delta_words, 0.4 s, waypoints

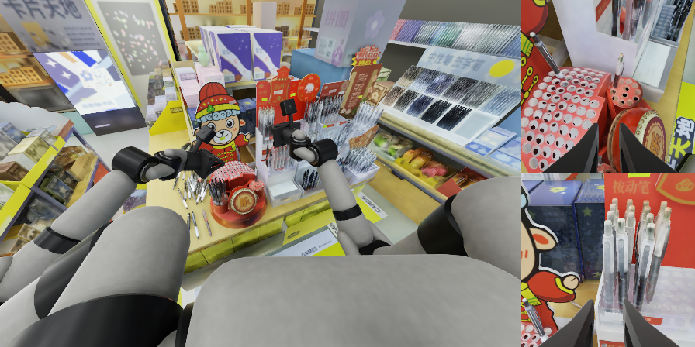R 54 311 552, -46 21 86, 88 0 47, 19. L -130 373 424, 59 56 58, 70 0 -72, 14. Base. Camera 676, 1 71 71, 100 -2 0

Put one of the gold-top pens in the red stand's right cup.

R right 24 up 16 away 26 cw 3 open 1 L tipaway 0 open 1 B500500500
